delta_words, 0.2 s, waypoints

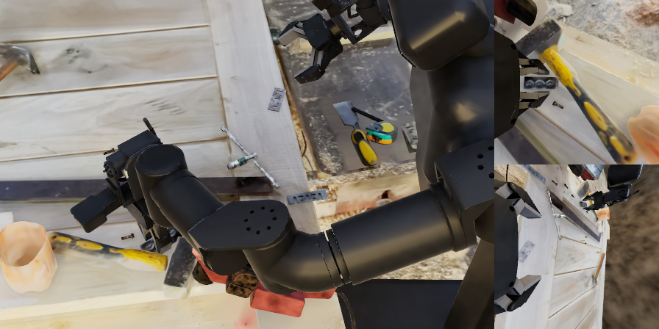R 72 1055 1130, -80 56 -21, -27 -1 96, 107. L -170 1155 767, 9 99 -12, -60 15 78, 38. Camera 1173, 0 77 63, 100 0 0

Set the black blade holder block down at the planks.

L down 4 away 2 tipaway 0 open 1
